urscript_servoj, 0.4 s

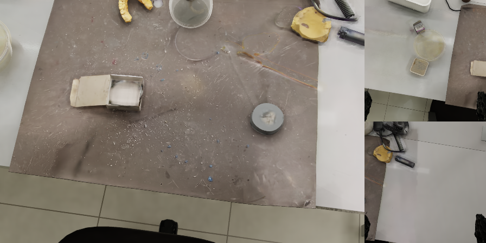R joints -12 77 99 -83 -7 -12, 281 -347 307, 48 2 -88, 3 -100 -1, 94. L joints 13 77 99 -84 5 10, 277 359 310, 48 2 -88, 3 -100 -1, 94. Camera -6 3 715, 35 2 -94, 1 -100 -2
servoj([-0.2177, 1.3474, 1.7236, -1.4533, -0.1200, -0.2137]) # right
rq_move(0) # right
servoj([0.2205, 1.3434, 1.7363, -1.4630, 0.0883, 0.1674]) # left
rq_move(0) # left

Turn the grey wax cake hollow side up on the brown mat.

servoj([0.1074, 1.2613, 1.5641, -1.3613, 0.1148, 0.1711]) # left
